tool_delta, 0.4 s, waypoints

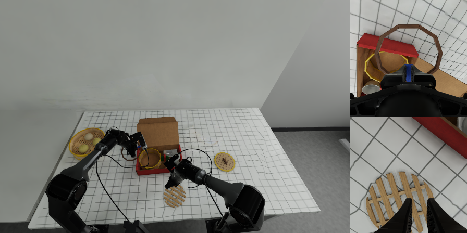R 13 820 306, -15 98 14, 74 2 68, 14. L -214 772 472, 18 94 29, -43 -19 88, 9. Camera 910, 1 73 68, 100 -2 0

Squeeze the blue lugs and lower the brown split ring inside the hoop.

R449474546504493466499 L428446538515504531491
